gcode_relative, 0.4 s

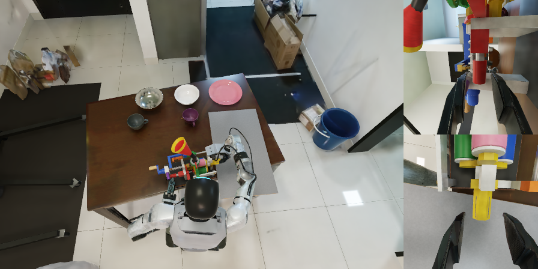R 349 -76 115, -11 34 -93, 95 30 0, 49. L 219 151 92, 99 -9 13, 13 6 -99, 30. Camera -181 -16 1235, 51 3 -86, 7 -100 0

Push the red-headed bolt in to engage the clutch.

T1 G91 G1 X0.0 Y0.0 Z0.0 A0.0 B0.0 C0.0 S49.1
T2 G91 G1 X12.7 Y-2.3 Z1.6 A0.0 B0.0 C0.0 S30.4
